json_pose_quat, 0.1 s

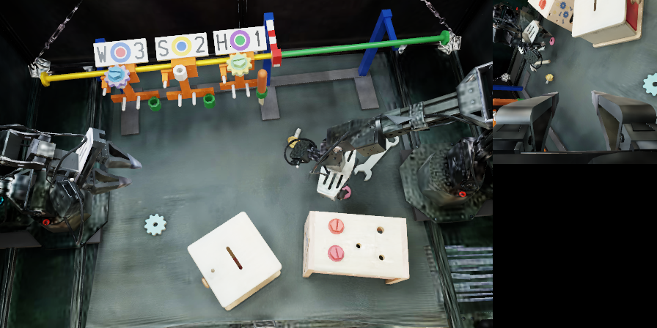R 3 -216 38, -13 -21 -97, -87 50 1, 53. L -10 244 250, -7 -78 -62, -43 58 -69, 38. Camera -309 23 1003, 37 -1 -93, -6 -100 -2
{"right": {"position": [0.003, -0.216, 0.038], "rotation": [0.108, 0.498, -0.859, 0.059], "gripper": 0.053}, "left": {"position": [-0.010, 0.244, 0.250], "rotation": [0.126, 0.184, -0.881, 0.417], "gripper": 0.038}}

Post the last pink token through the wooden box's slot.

{"right": {"position": [-0.001, -0.222, 0.033], "rotation": [0.108, 0.497, -0.859, 0.057], "gripper": 0.052}, "left": {"gripper": 0.039}}
